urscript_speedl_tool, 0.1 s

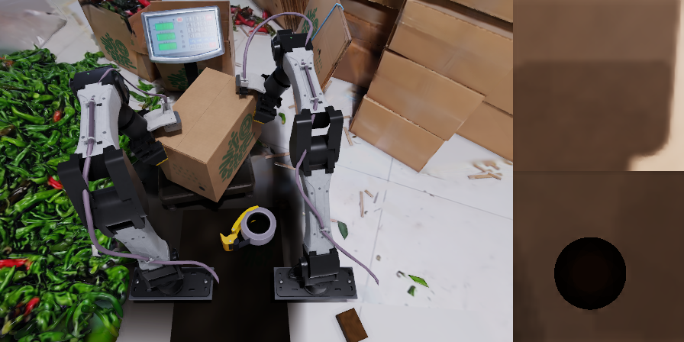R -3 656 645, -52 85 5, -4 -9 100, 69. L -254 640 491, 32 94 14, 39 1 -92, 70. Camera 934, 0 84 54, 100 0 0

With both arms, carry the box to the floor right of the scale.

speedl(in_tool([-0.020, 0.019, -0.018, -0.03, -0.06, 0.00]), a=5) # right
rq_move(75) # right
speedl(in_tool([-0.014, -0.006, -0.013, 0.03, -0.04, -0.02]), a=5) # left
rq_move(75) # left
